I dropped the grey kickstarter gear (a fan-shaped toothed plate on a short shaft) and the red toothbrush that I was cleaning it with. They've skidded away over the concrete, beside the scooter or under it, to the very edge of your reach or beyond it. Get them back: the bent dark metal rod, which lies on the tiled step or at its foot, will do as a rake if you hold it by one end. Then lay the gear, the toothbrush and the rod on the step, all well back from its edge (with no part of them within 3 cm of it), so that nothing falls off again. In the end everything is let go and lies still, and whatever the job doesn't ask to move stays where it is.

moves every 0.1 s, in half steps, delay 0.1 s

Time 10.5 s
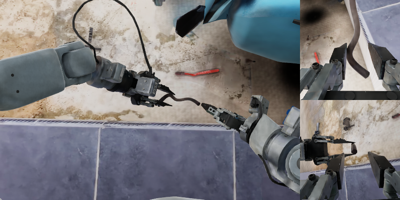C576 R536745310443561555568573491035e601680184 L518763317578562489476512404031e409655287

R458536529500500502492e508516547
R461536531500500502494e521512553
R478524514500498498470
R490508504500498500472
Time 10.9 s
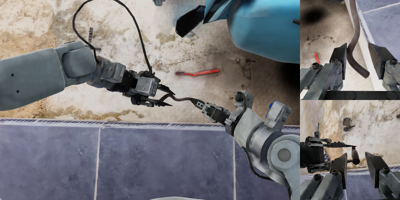C576 R529752315442560555568573491016e601683190 L518763317578562489476512404031e409655287

R498500500500500500484
R498498502500500500490
R500498500500500500490
R500498500500500500490
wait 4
L500500500500500500522
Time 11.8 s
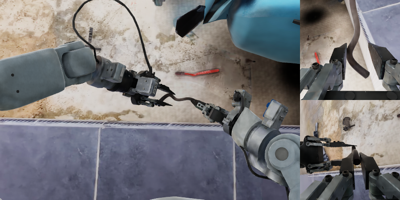C576 R529751315442560555568573491011e601683191 L519763317578562489476512404031e409655287

L500500500500500500522
L500500500500500500519
L500500500500500500507
hold
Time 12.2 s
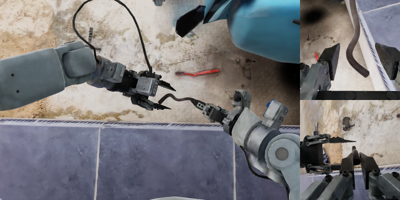C576 R529751315442560555568573491011e601683191 L519763317578562489476512404051e408655287

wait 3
L480486503
L463472506
Re536486518 L439450508489496498500
Re547482525 L432432503479492493500
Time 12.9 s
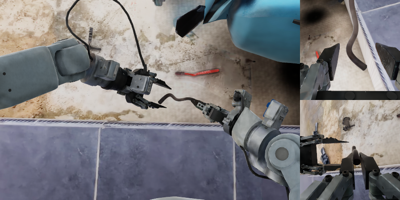C576 R529751315442560556567574490011e603682191 L512757317578561487477509403051e405652285

R521508490 L451432496457482487500
R536510482498502500491 L475436482440476482500
R551548500484532501491 L482448477434476481493
R546576523470558503491e456524493 L476452476434476481493e488526464
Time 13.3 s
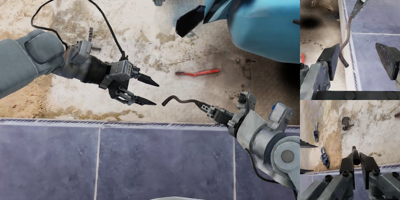C576 R536755315448562558567572482011e603682192 L507741315588542478490472405050e399650281

R531588529465566508491e426540504 L476450478434474483492e483524458
R532592535466566506491 L480446477432472481500
R533592539464570506491 L482446475432474481495
R537592538464570506491 L483448470432476481500
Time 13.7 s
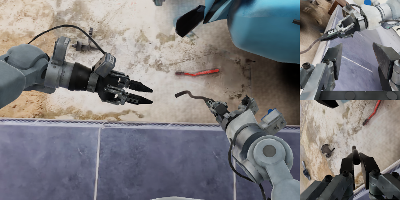C576 R542774321474576560543564436011e585690194 L503728312597517482499429429042e395653274

R535588541464570506491 L485446468434476479494
R535590541464570506491e441528597 L487444468434476479495
R526568534474552504491e483516590 L489458471449484484500
R522548523482532501491 L492472477466490489500e479500461
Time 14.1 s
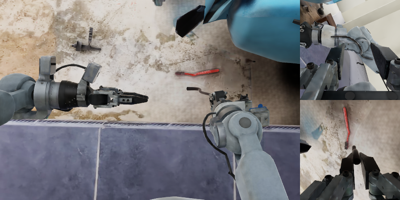C576 R548789328496588548504548412011e568696206 L500717308600497495496406467037e390652266

R513526508490516500491 L496486490483494495500e489504473
R508510501496506499491e517500517 L497496494
R512502498e524500508
R510502498
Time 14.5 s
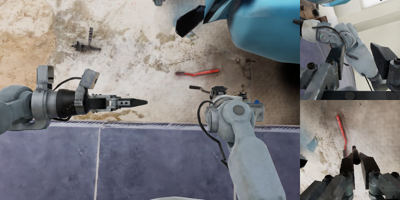C576 R548793329499589545497545411011e567697212 L500715306600494497494404474037e388652262

R510502500 L496502501
R510502500 L496504501
R506502499
hold
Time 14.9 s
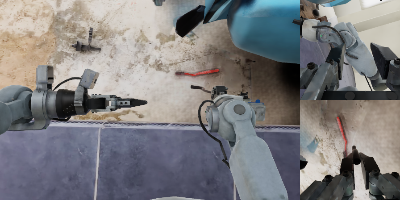C576 R549793329499590544497544410011e568697212 L500715306600495498494404474037e388652262

hold
hold
hold
hold
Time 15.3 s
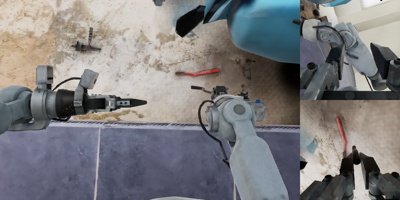C576 R549793329500590544497544410011e569697215 L500715307600495498494404474037e388652262

hold
R506508521
R512516545502498500491
R519530588506498501491e523496589
R525544615508498501491e520490622
R533554602503496495491
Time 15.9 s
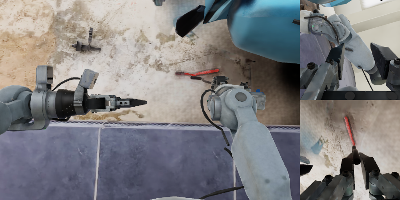C576 R552799345498588548498548412011e570696227 L500715307600495498494404474037e388652262

R522562571
R504554536
R502540512494500501491e501484555
R500520488488500502491e517490528
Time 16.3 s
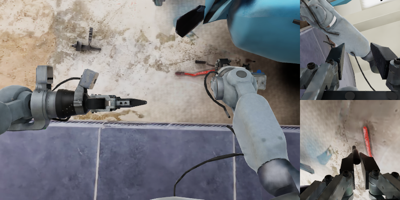C576 R554809355498589546498546411011e570693244 L500715307600495498494404474037e388652262

R505500479486498498491
R502492451479500497491
R498492425473500498491
R494494414472498501491e534504474
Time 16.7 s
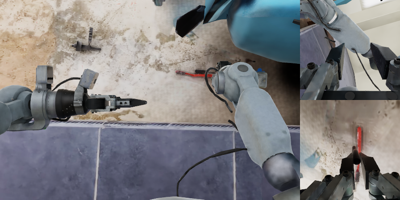C576 R555807346499595533499532405011e573693245 L500715307600495498494404474037e388652262

R495494412474498502491e538502475
R497496434482498499491
R494498454488500500491
R494500477
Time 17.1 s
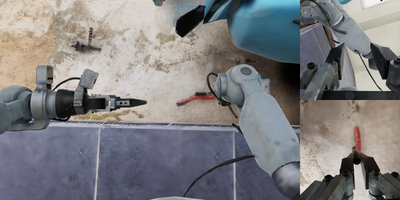C576 R554806332499598518499518402011e578693241 L500715307600495498494404474037e388652262

R499500492
hold
hold
hold
